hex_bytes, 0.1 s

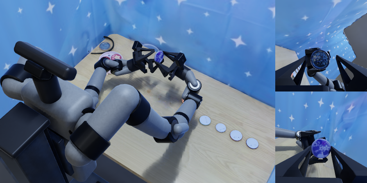R 99 992 973, -80 -16 58, 60 -24 76, 57. L 83 991 984, 87 -50 -3, -50 -85 -20, 86. Camera 1177, 0 78 62, 100 0 0

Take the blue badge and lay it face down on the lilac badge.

800800800800800800D4180380580B800800800089
